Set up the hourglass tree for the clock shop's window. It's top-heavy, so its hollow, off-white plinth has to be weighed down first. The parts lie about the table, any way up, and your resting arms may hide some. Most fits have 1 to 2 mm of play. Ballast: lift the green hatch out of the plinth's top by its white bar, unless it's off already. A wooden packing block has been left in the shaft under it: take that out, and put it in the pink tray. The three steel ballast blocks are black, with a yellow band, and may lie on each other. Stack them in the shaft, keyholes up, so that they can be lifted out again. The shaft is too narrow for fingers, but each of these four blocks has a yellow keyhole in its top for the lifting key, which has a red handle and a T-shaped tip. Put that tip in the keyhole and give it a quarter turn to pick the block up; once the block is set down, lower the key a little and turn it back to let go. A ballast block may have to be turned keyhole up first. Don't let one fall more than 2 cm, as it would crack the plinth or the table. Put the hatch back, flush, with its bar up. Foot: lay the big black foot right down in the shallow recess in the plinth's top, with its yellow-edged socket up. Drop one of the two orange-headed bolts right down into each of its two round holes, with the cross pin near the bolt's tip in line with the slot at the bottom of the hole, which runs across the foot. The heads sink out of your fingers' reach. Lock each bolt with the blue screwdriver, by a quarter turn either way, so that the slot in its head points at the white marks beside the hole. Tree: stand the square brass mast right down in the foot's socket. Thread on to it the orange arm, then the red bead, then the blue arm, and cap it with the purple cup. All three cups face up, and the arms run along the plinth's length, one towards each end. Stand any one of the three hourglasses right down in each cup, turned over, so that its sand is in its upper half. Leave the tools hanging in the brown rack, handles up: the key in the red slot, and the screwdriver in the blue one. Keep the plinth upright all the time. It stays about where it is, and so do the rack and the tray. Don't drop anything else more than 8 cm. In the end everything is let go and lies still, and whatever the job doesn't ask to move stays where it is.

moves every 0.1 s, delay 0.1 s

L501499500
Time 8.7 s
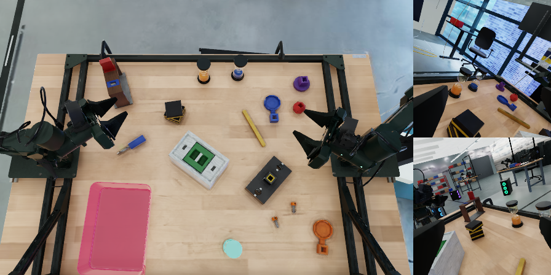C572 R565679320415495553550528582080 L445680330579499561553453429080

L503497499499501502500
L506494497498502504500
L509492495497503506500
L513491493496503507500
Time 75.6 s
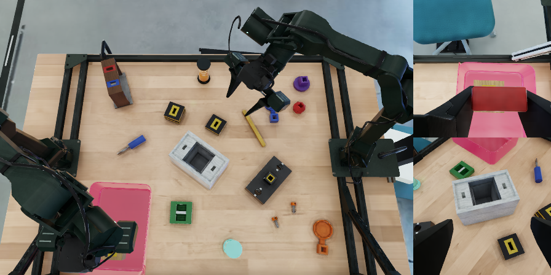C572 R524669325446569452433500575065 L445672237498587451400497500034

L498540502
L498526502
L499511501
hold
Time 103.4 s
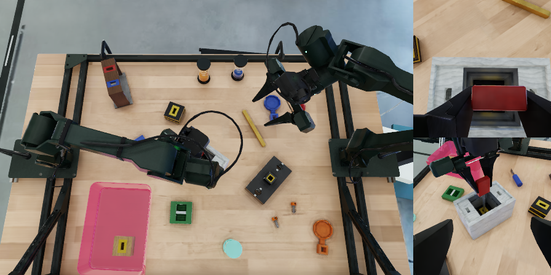C572 R537664318423555469462500593065 L499695301530586541581500441034

L501504500
L500503500
L500502500
L501503500
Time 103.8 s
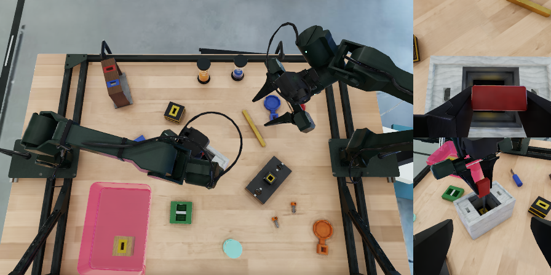C572 R537664318423555469462500593065 L499696301530586541581500441034

L501502500
L501502500
L500504500
L500502500
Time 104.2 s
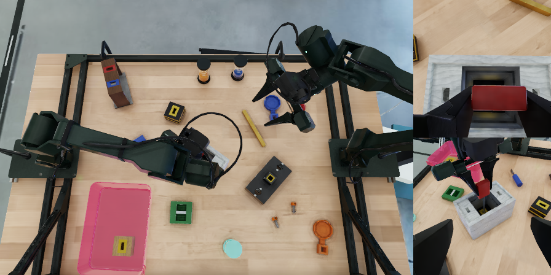C572 R537664318423555469462500593065 L499697301530586541581500441034

L500503500
L500504500
L500503500
L500502500
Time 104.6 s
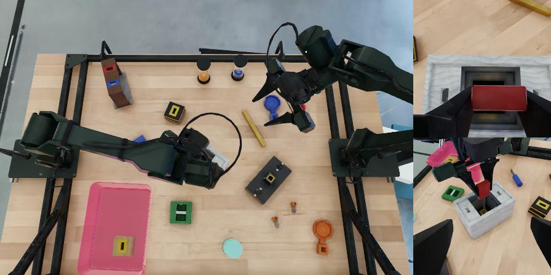C572 R537664318423555469462500593065 L500698301530586541581499442034

hold
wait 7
L500500500500507500490
L501500499501515500490
L501500500501519501490
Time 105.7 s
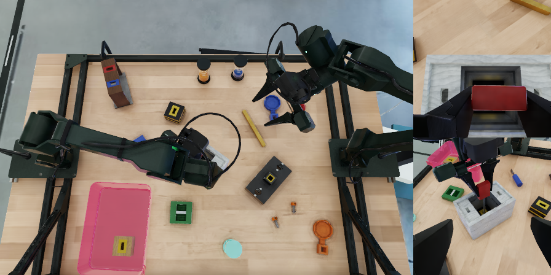C572 R537664318423555469462500593065 L500698301533586540578499438034

L501500499501519501490
L500500499500519500490
L500500499500519500490
L500500500501519500490
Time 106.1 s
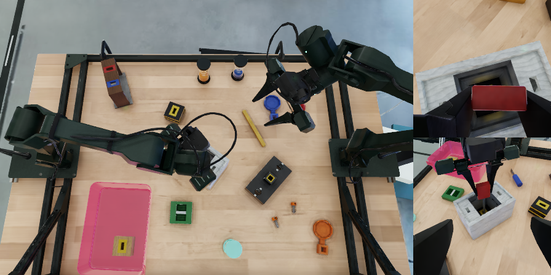C572 R537664318423555469462500593065 L500698301541586530559500419034

L500499499501519500490
L501500499501519500490
L501500499501519500490
L500500500501519501490
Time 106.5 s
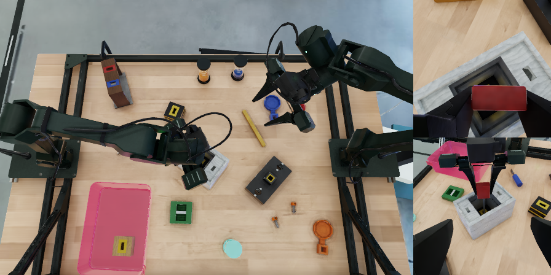C572 R537664318423555469462500593065 L499698301547586518536500407034

L500500499500518500490
L500500499501518500490
L499501499501519500490
L500499499501519500490
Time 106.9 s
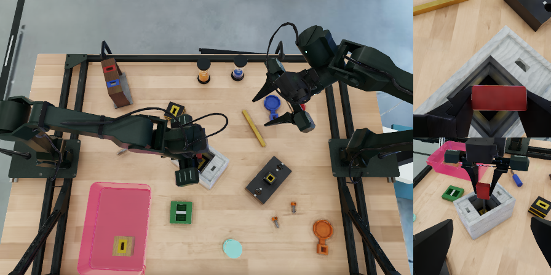C572 R537664318423555469462500593065 L499699301550586507515500401034

L500500500501519501490
L500500499501519501490
L500500498500519500490
L500501499500519500490
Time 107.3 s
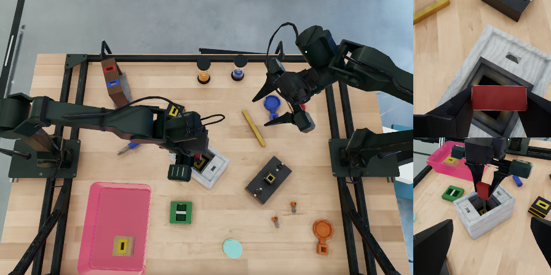C572 R537664318423555469462500593065 L499699301549587493485500401034

L500500499501519500490
L499500500501519500490
L499500499501519500490
L500500499501519501490
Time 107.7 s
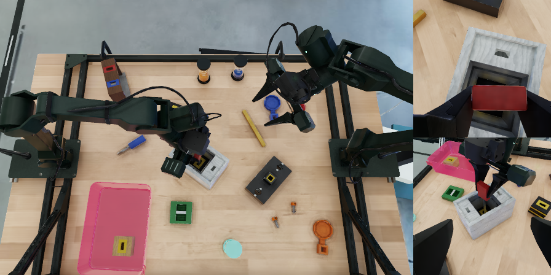C572 R537664318423555469462500593065 L499699301546587480460500408034

L500500499501518501490
L500500500500511500490
L500500500500504500490
L500497500
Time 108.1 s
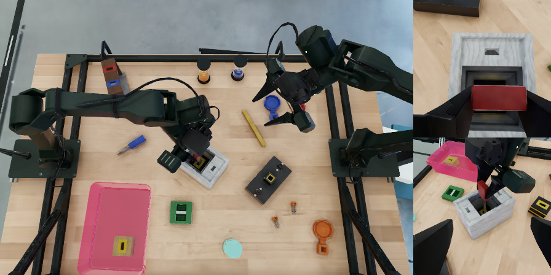C572 R537664318423555469462500593065 L498699301540587472442500419034

L500495500
L499493500
L500493500
L500492500
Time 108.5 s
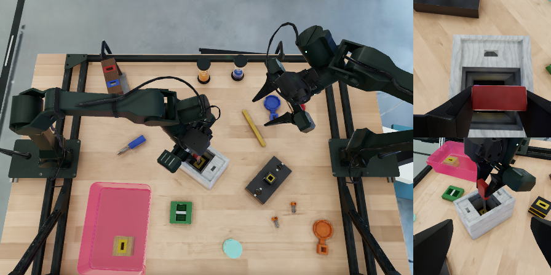C572 R537664318423555469462500593065 L498697301540587472442500418034

L500492500
L500490500
L500487500
L500485500
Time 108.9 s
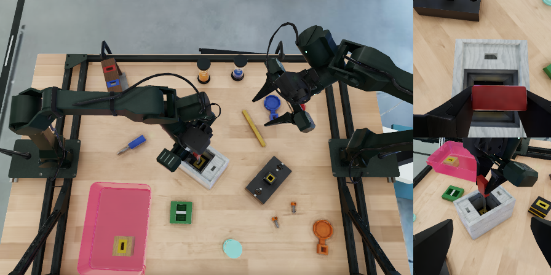C572 R537664318423555469462500593065 L498694301540587472442500418034

L499485500
L499485500
L500486500
L500485500
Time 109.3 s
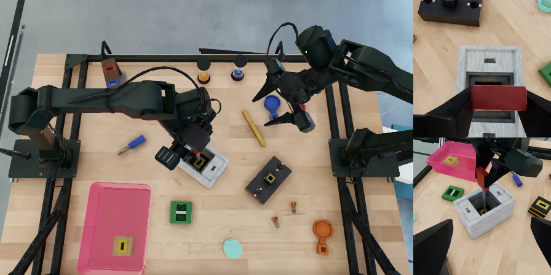C572 R537664318423555469462500593065 L498688301540587472442500418034

L500486500
L499486500
L500486500
L500486500
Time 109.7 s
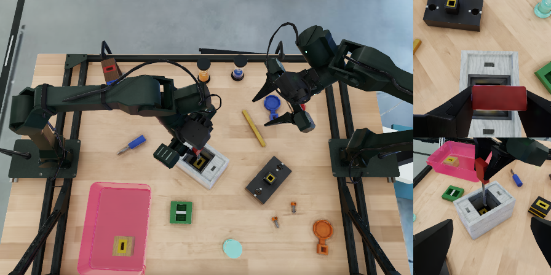C572 R537664318423555469462500593065 L498682301540587472442500418034

L500487500
L499486500
L500486500
L500492500
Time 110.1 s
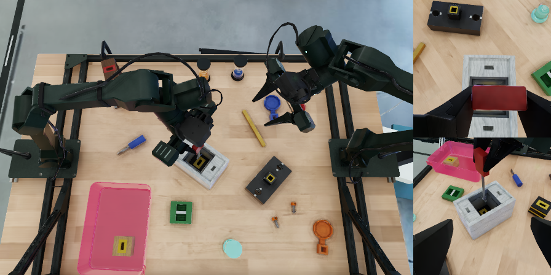C572 R537664318423555469462500593065 L499677301540587472442500418034

L500498500
hold
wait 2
L493499514500496500490
L478496543499487500490
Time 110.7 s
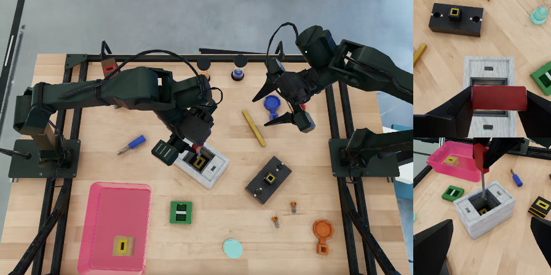C572 R537664318423555469462500593065 L498675301540587472443500418034

L463495564499480500490
L466496554500483500490
L482499524500492500490
L496499504
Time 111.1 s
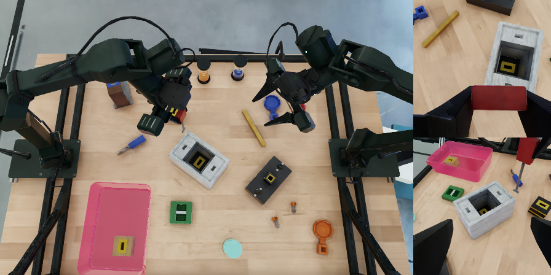C572 R537664318423555469462500593065 L487674321545587481462499408034

hold
hold
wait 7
L497509515500499500490
L487530547500497501490
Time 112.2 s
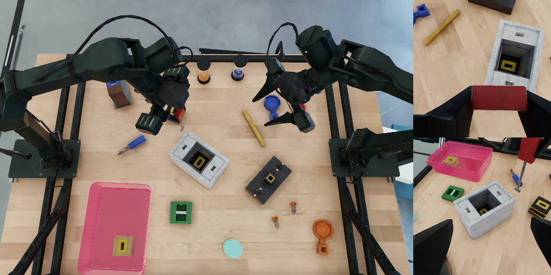C572 R537664318423555469462500593065 L486674321545587481462499407034

L474547572501495501490
L473542561501496500490
L485520528
L497503504
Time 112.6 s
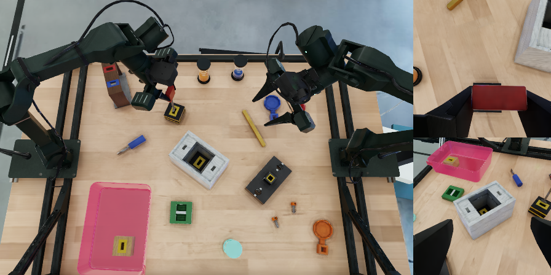C572 R537664318423555469462500593065 L478688343546587484467500406034

hold
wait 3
L500502501
L500505501
L500505501
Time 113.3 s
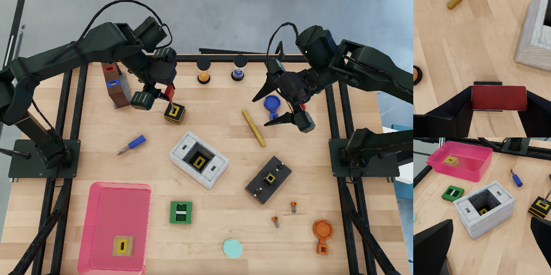C572 R537664318423555469462500593065 L477689344547587483467500406034

L500505500
L500504500
L500504500
L500503500
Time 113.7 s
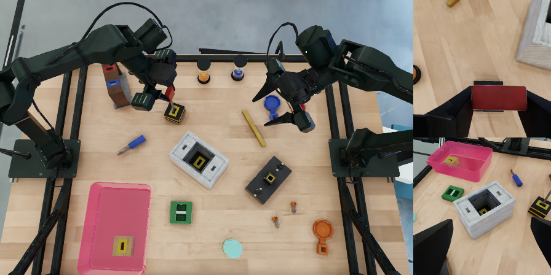C572 R537664318423555469462500593065 L477690344547587483467500406034

L500503500
L500504500
L500504500
L500504500
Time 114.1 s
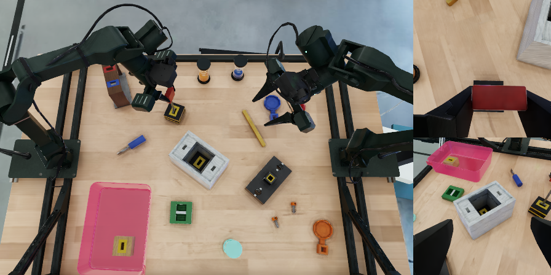C572 R537664318423555469462500593065 L477692344547587483467500406034

L500504500
L500504500
L500504500
L500504500
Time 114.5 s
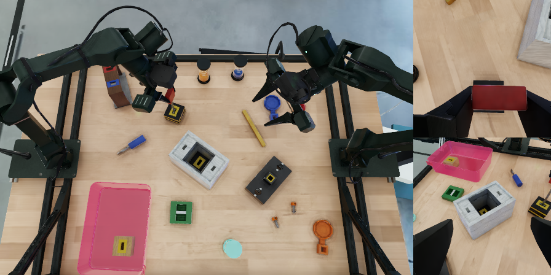C572 R537664318423555469462500593065 L477693344547587483467500406034

L501504500
L500504500
L500503501
hold
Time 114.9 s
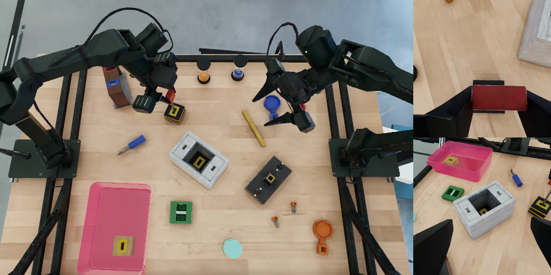C572 R537664318423555469462500593065 L477694344547587483467500406034

hold
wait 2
L500500500500493500490
L500500500500485500490
L500500500500481500490
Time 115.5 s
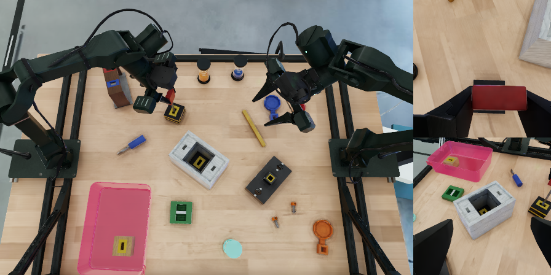C572 R537664318423555469462500593065 L477694344547587484469500405034

L500501501499481499490
L500500501499482499490
L500500501499481499490
L500500501500481500490
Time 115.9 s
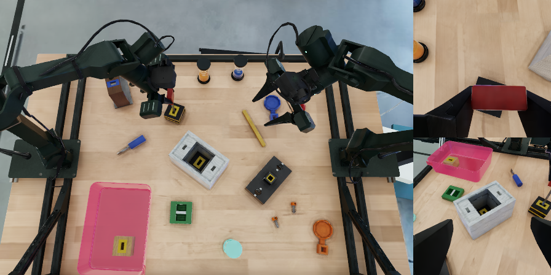C572 R537664318423555469462500593065 L477695344550587499498500400034

L500500500500481500490
L499500501500481500490
L499500501499481499490
L500500501499481499490
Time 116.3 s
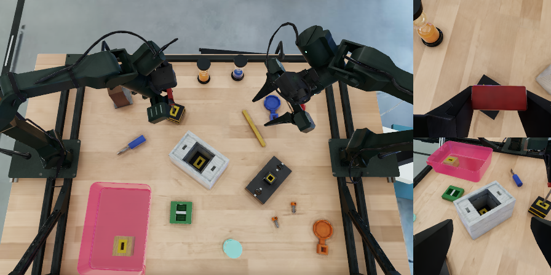C572 R537664318423555469462500593065 L477695344548587512524500403034

L499500500499482500490
L499501500500482500490
L499500501500481499490
L500500501500481499490
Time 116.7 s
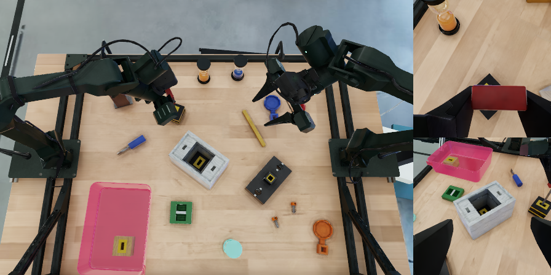C572 R537664318423555469462500593065 L478695344544587524548500412034

L500500501499481499490
L500500501499481500490
L500500500499481500490
L499500500500481500490
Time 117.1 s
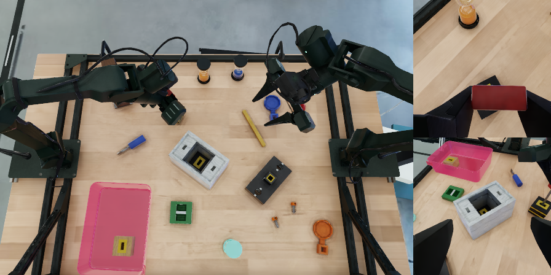C572 R537664318423555469462500593065 L478695344536586535570500428034

L499500500500481499490
L499499501500481499490
L499500501499482500490
L500500501499482499490
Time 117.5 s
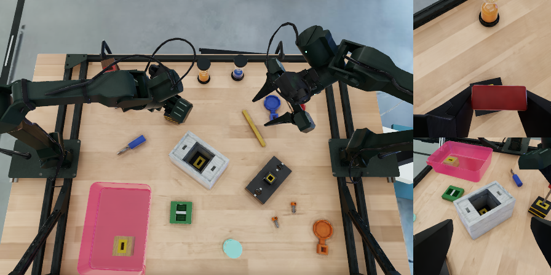C572 R537664318423555469462500593065 L478695344526586544586500449034

L499500500500481499490
L500500500500488500490
L500499500500496500490
L500499500
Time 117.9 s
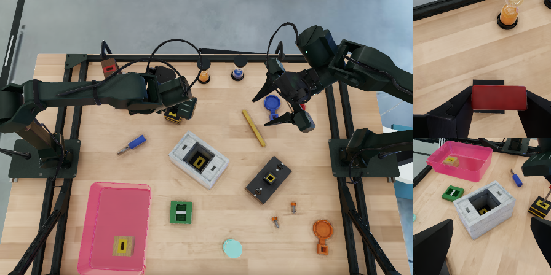C572 R537664318423555469462500593065 L478695344517586548595500468034

L500497499
L500496500
L499496501
L500491499
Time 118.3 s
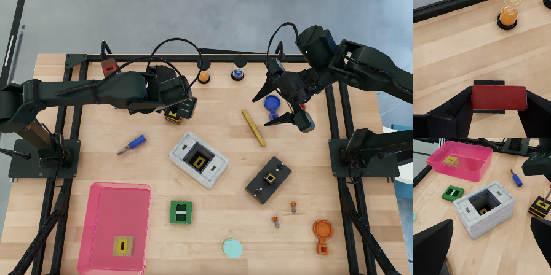C572 R537664318423555469462500593065 L478694345517586548594500467034

L500487499
L500484499
L501484500
L500484500
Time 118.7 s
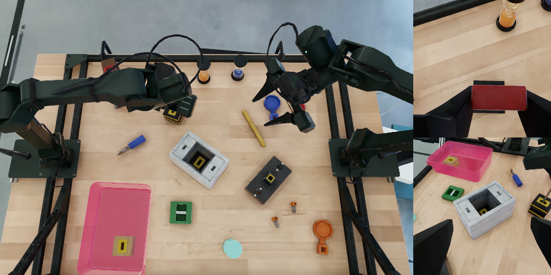C572 R537664318423555469462500593065 L478690344516586548594500467034

L500483500
L500490501
L500496500
L500498500
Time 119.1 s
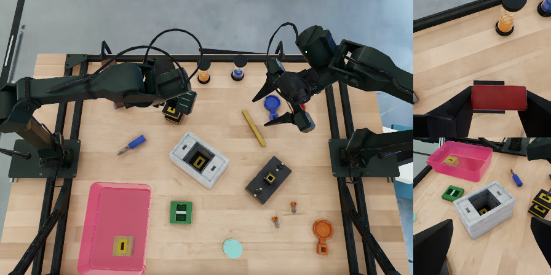C572 R537664318423555469462500593065 L478685344517586548594500467034

hold
L501498501
hold
L501498500
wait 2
L502494498
L507484491500502500490
L512472482500504500490
L514464475500505500490
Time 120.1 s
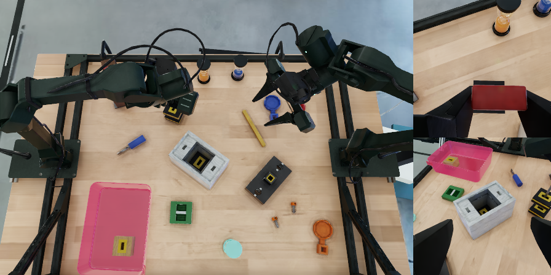C572 R537664318423555469462500593065 L480682342517587547594501465034

L511463473500505499490
L507469476500504499490
L503480485
L501491494
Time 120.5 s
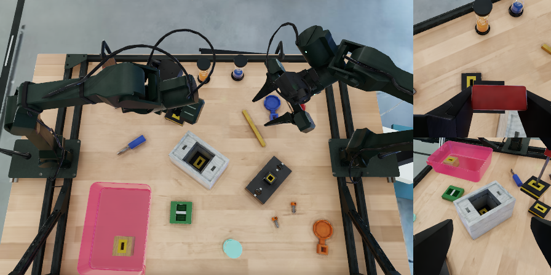C572 R537664318423555469462500593065 L484669332521587546591500459034

L500497499
L500500500
hold
hold
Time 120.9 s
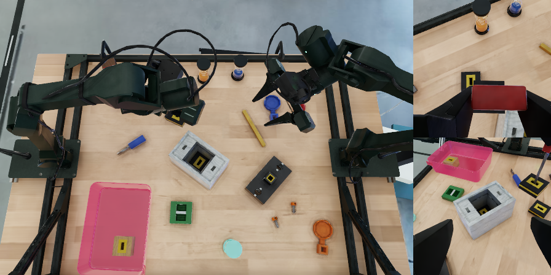C572 R537664318423555469462500593065 L484668331520587546591500459034

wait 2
L512500484501504500490
L536506444501512500490
L549512408500518500490
L537514416500515500490
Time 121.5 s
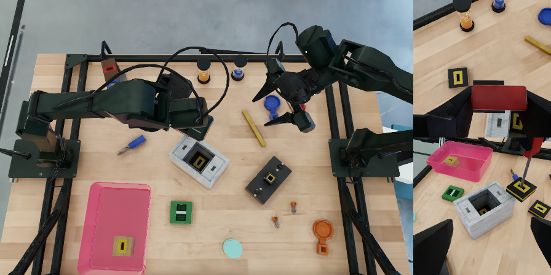C572 R537664318423555469462500593065 L493669318525586545587501450034

L516508458500507500490
L503501493
L500499503
hold
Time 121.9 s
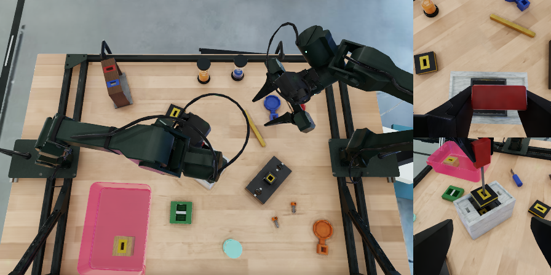C572 R537664318423555469462500593065 L500673301529586542582501442034

hold
hold
hold
L500502500
L500505500
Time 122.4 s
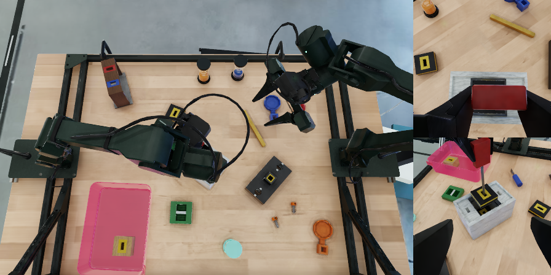C572 R537664318423555469462500593065 L500672301529586542581501442034

L500506500499499500490
L500506500
L500507500
L500508500
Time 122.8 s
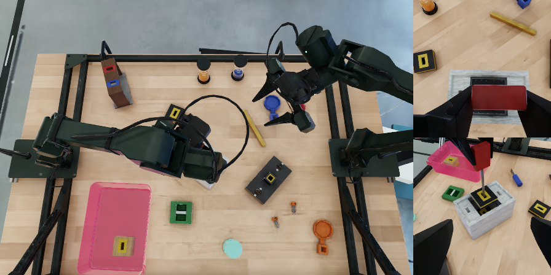C572 R537664318423555469462500593065 L500675301529586542582501442034

L500508500
L500508500
L500509500
L500509500
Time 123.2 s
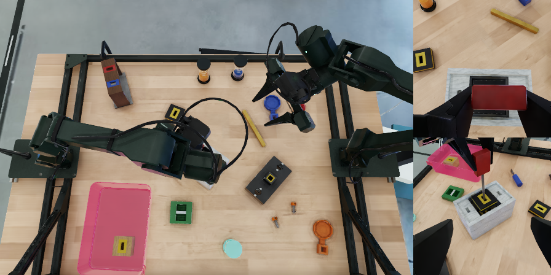C572 R537664318423555469462500593065 L500678301529586542582501442034

L500507500
L500505500
L500504500
L500505500
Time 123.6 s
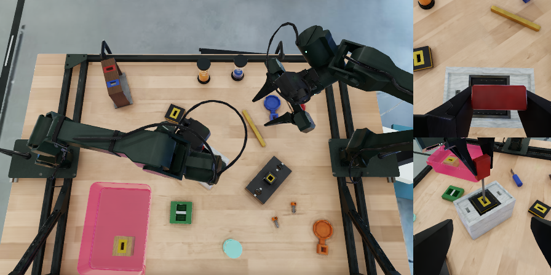C572 R537664318423555469462500593065 L500681301529586542582501442034

L500505500
L500504500
L500507500
L500509500
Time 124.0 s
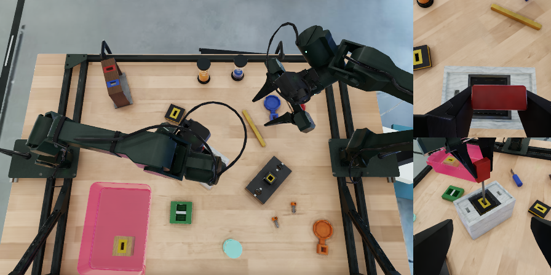C572 R537664318423555469462500593065 L500683301529586542582501442034

L499507500
L500505500
L500506500
L500507500
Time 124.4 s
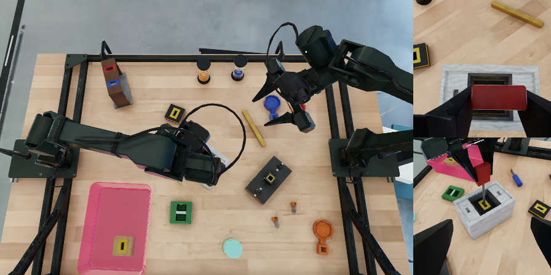C572 R537664318423555469462500593065 L500686301529586542582501442034

L500506500
L500506500
L500506500
L500504500
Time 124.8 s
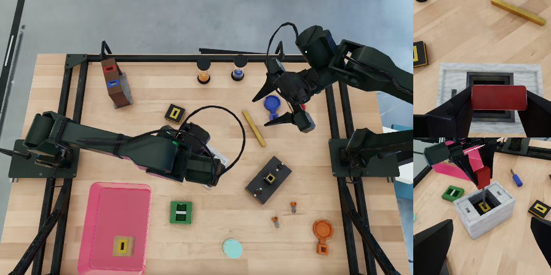C572 R537664318423555469462500593065 L500688301529586542582501442034

L500503500
L500504500
L500505500
L500504500
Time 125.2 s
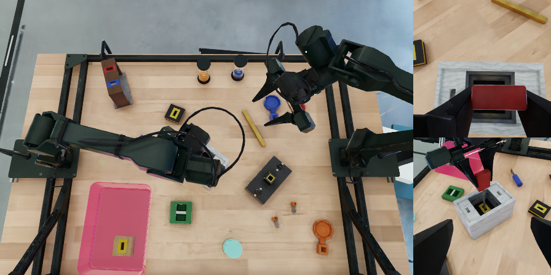C572 R537664318423555469462500593065 L500690301529586542582501442034

L499504500
L500503500
L500504500
L500503500
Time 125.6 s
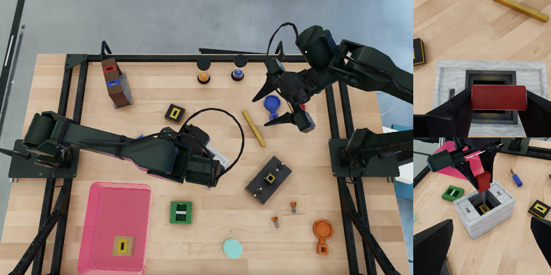C572 R537664318423555469462500593065 L500691301529586542582501442034

L500504500
L500503500
L500502500
L500503500
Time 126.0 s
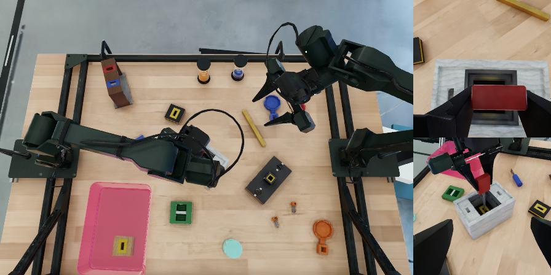C572 R537664318423555469462500593065 L500693301529586542582501442034

L500504500
L500504500
L500502500
hold
